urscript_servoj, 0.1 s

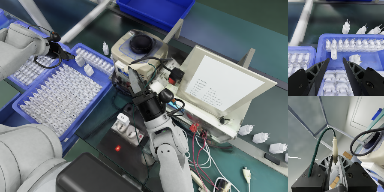R joints -90 -76 48 -125 75 13 4, 327 166 381, 43 81 39, 61 6 -79, 14. L joints 144 -17 -136 -81 -59 45 -27, 364 605 117, 51 1 -86, 2 -100 0, 43. Camera 120 -14 763, 36 23 -91, 54 -84 0
servoj([-1.5640, -1.3241, 0.8387, -2.1823, 1.3125, 0.2326, 0.0761]) # right
rq_move(213) # right
servoj([2.5165, -0.2928, -2.3660, -1.4177, -1.0253, 0.7829, -0.4768]) # left
rq_move(122) # left

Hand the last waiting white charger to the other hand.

rq_move(255) # right
servoj([2.4955, -0.2824, -2.3542, -1.4117, -1.0278, 0.8052, -0.4619]) # left
rq_move(119) # left
